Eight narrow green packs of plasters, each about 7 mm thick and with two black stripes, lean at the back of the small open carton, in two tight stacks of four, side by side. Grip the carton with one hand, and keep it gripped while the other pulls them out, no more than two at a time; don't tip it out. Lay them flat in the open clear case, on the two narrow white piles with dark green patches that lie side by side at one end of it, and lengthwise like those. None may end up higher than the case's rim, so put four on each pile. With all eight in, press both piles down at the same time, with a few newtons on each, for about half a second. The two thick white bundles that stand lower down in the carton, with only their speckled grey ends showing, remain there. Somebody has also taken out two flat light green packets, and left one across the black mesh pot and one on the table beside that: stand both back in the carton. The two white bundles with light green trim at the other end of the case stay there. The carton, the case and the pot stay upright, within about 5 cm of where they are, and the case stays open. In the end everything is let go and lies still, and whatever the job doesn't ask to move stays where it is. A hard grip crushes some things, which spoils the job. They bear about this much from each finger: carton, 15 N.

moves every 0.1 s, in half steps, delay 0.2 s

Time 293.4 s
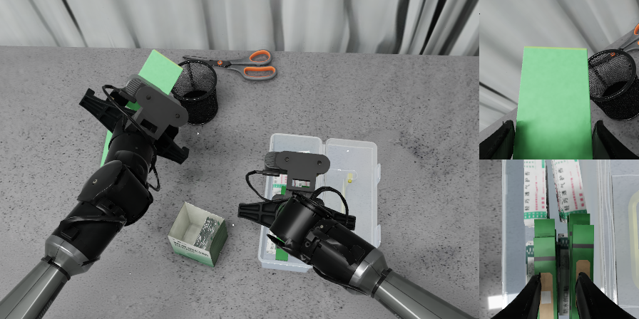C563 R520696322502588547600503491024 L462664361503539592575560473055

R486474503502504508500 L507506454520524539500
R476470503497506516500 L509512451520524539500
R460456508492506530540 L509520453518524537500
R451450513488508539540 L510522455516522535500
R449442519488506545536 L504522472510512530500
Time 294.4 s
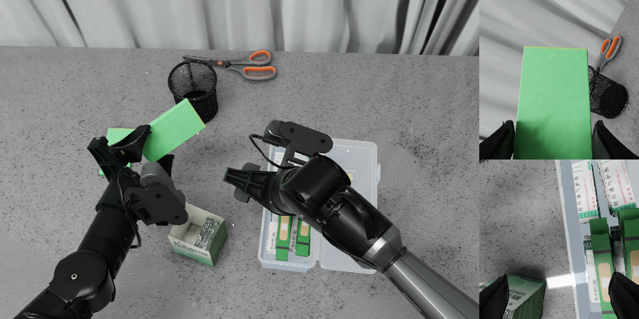C563 R507684326473588539591537479073 L470662339530519593541586469055

R438422535493494554500 L481520519497486510500
R438418535495494556500 L481520519496486508500
R438416537495494558500 L481520519496486508500
R438412539495492560500 L485514515498490506500
R438410539497492560500 L490506509500492504500
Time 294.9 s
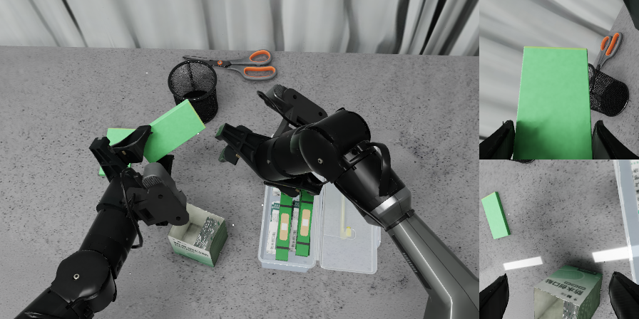C563 R498677334449580530576559472073 L469664341527521594538587469055

R444412535499492558500 L494500504
R451418525503492550500 L496498502
R459418520504494544500
R465416518508494542500
R469416514508496540500 L502496500
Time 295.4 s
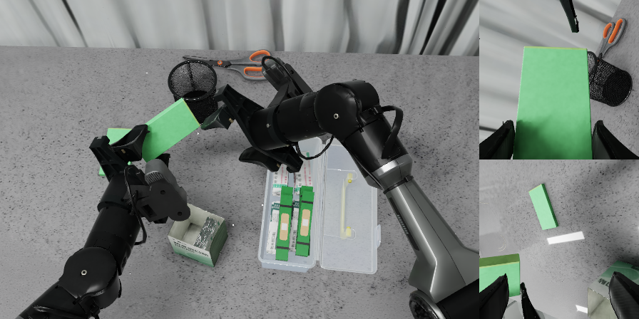C563 R490673342429567524559574468073 L467665342523522595538588470055

R472416510510496538500
R472416508510496534500
R476420503510496530500
R480420501510496530500
R482420499510496530500
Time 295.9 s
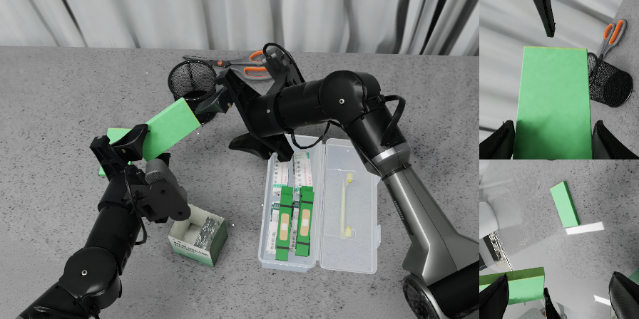C563 R488670346422559523551580467073 L468665342524521595538588471055

R484416501510498532500
R484416497510498528500
R484418493511498525500
R483422491511498523500
R483424489511498521500
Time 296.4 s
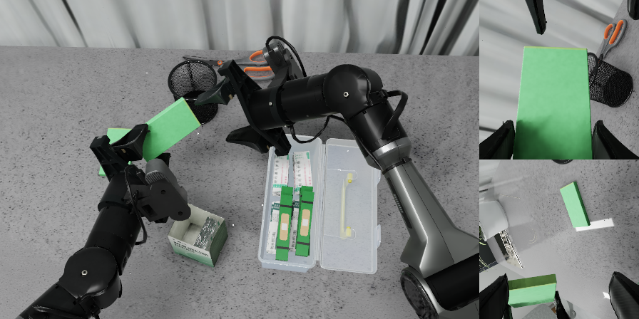C563 R487669348420555523547582466073 L468665342524521595538588471055

R485424489511496521500
R485424487511496521500
R487436489509498520500
R491452490507498514500
R496468492505500510500
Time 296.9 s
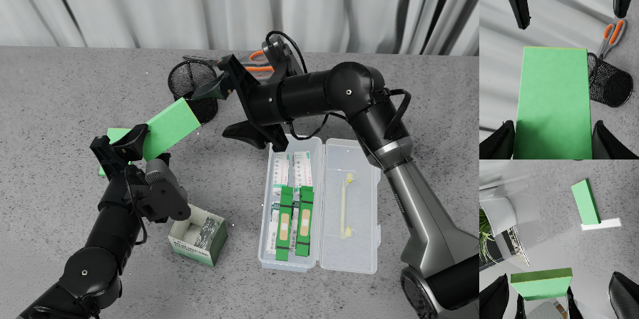C563 R486665348417551523543585469073 L468665342524521595538588471055

R498484494
R498496498
R500506500
R500510500
R500510500
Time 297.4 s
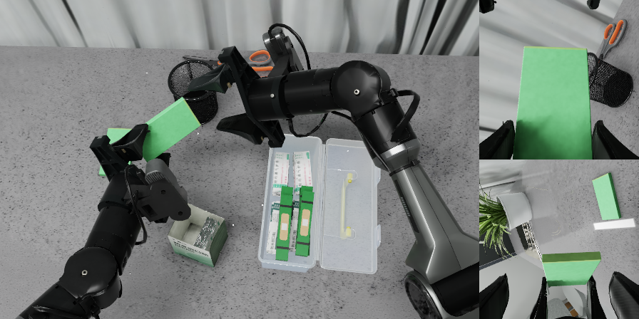C563 R485659347414545525538588472073 L468665342524521595538588471055

R500506500
hold
hold
hold
R494504500
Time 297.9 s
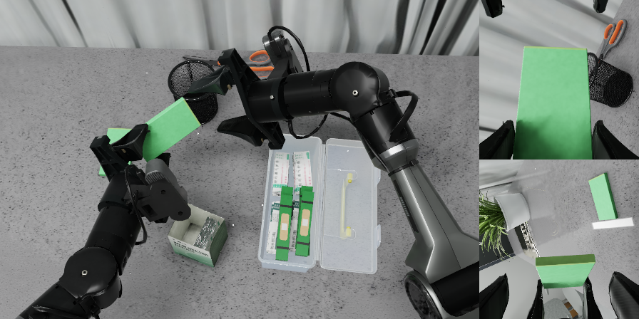C563 R485660348414546525538588471073 L468665342524521595538588471055

R486510501502498504500
R474520503504498506500
R462528504506498508500
R456526504506500506500
R454524504
R462520502
R470520504
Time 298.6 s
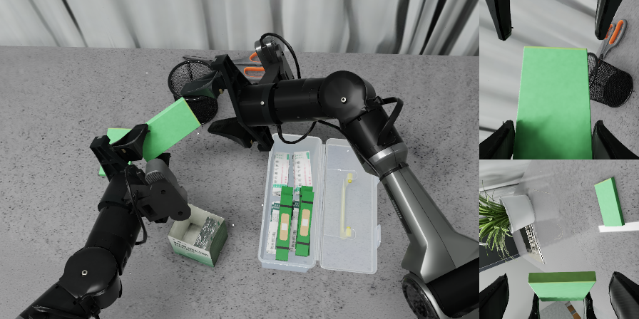C563 R480664349413541527534590474073 L468665342524521595538588471055

R480510501
R488502499
R492498496
R492498496
R492498496
